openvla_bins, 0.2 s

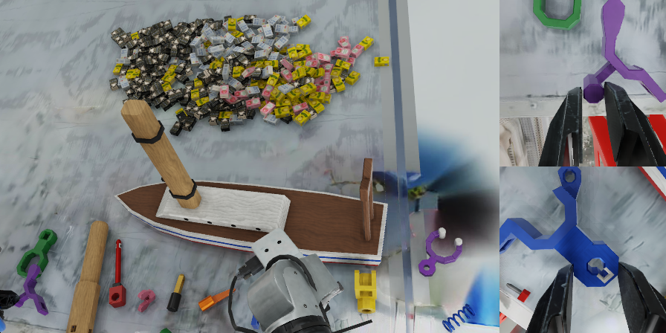R 74 192 713, 7 37 93, 85 -52 14, 30. L -373 206 787, 28 26 93, 95 7 -30, 14. Camera 717, -21 -55 -81

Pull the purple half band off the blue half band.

128 128 128 128 128 128 0 130 129 132 130 135 137 0
